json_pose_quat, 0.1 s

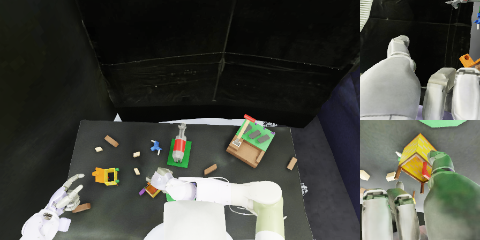R 386 122 81, 22 7 -97, -66 -72 -20, 66, tips -50 -65 199, -47 -141 197, -18 -81 94, 4 -77 91, 19 -89 78. L 351 434 213, 44 -90 9, 67 25 -70, 83, tips -57 56 197, -56 154 196, -19 77 97, 5 76 97, 19 85 80. Camera 75 38 1285, 47 -2 -88, -2 -100 1
{"right": {"position": [0.386, 0.122, 0.081], "rotation": [0.074, -0.924, 0.364, -0.091], "gripper": 0.066, "thumb": [-0.050, -0.065, 0.199], "index": [-0.047, -0.141, 0.197], "middle": [-0.018, -0.081, 0.094], "ring": [0.004, -0.077, 0.091], "little": [0.019, -0.089, 0.078]}, "left": {"position": [0.351, 0.434, 0.213], "rotation": [0.430, 0.114, 0.665, -0.600], "gripper": 0.083, "thumb": [-0.057, 0.056, 0.197], "index": [-0.056, 0.154, 0.196], "middle": [-0.019, 0.077, 0.097], "ring": [0.005, 0.076, 0.097], "little": [0.019, 0.085, 0.080]}}

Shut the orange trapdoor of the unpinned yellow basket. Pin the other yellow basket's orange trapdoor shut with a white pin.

{"right": {"rotation": [0.074, -0.924, 0.364, -0.092], "gripper": 0.068}, "left": {"position": [0.320, 0.454, 0.191], "rotation": [0.373, 0.172, 0.694, -0.591], "gripper": 0.086, "index": [-0.055, 0.153, 0.196]}}
